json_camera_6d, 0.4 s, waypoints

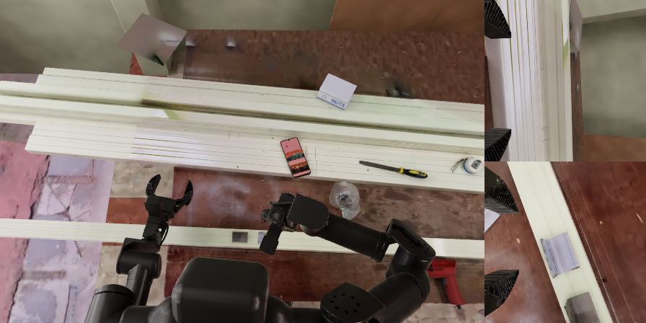R 126 220 1210, 3 33 94, -92 -37 16, 69. L -242 54 1235, 20 -78 60, 98 19 -8, 105. Camera 1298, 0 -37 -93
{"right": {"position": [0.126, 0.220, 1.210], "rotation": [-0.401, 0.869, -0.290, -0.916, -0.370, 0.157], "gripper": 0.069}, "left": {"position": [-0.242, 0.054, 1.235], "rotation": [0.046, -0.599, -0.799, 0.979, 0.186, -0.083], "gripper": 0.105}}

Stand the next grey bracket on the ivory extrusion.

{"right": {"position": [0.183, 0.182, 1.244], "rotation": [-0.847, 0.527, -0.075, -0.521, -0.790, 0.324], "gripper": 0.070}, "left": {"position": [-0.242, 0.054, 1.235], "rotation": [0.046, -0.599, -0.799, 0.979, 0.186, -0.083], "gripper": 0.105}}
